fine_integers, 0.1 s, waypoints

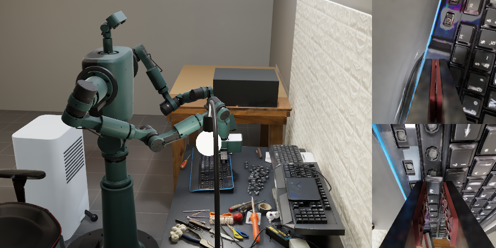R 504 -50 44, 2 42 -91, -100 -5 -4, 11. L 511 101 41, 32 -40 -86, -93 -31 -20, 0. Camera 514 -1776 839, -10 93 -34, 99 10 0
50350,-5034,4383,-20294,19026,4057,1140,51054,10069,4080,23153,-17560,7746,0

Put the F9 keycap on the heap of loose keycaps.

50441,-5155,6058,-20215,19060,4039,0,50921,10111,3831,23350,-17489,7560,0
